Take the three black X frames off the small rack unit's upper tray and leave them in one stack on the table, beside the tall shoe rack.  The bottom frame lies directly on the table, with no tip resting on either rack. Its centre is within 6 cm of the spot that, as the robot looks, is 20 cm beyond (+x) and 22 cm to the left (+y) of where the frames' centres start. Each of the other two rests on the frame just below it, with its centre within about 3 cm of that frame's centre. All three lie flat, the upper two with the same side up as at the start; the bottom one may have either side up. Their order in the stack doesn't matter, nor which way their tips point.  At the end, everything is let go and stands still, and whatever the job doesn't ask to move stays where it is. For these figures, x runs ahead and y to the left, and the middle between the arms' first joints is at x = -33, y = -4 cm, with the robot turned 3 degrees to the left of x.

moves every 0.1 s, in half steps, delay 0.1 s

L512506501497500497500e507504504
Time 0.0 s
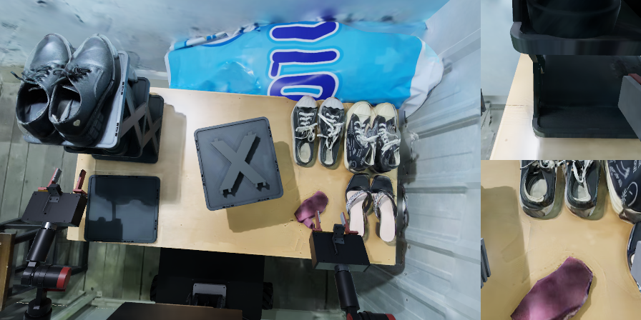C584 R574711232504563578600501495071e583690109 L373711263504539592600499496070e368696124

L542518505492500488500e523512517
L585528507484500478500e544520530
L624528505478502470500e566526545
L651514505478504469500e578524554
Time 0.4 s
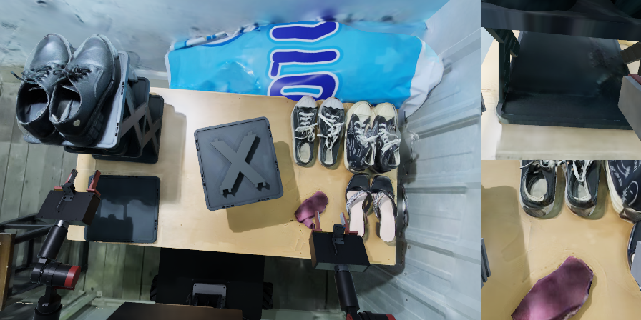C584 R574711232504563578600501495071e582690109 L387716262510547588599487496070e374699128

L664492502478508469500e583520560
L662472499480510471500e582514563
L642458497485510476500e573508559
L610456494491510484500e557502546
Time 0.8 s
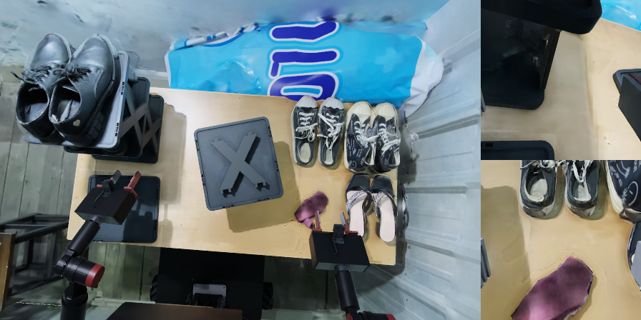C584 R574711232504563578600501495071e582690109 L420714261526557578593465494070e390702140

L564468498496506491500e535500528
L522486501e513500513
L503496503
hold
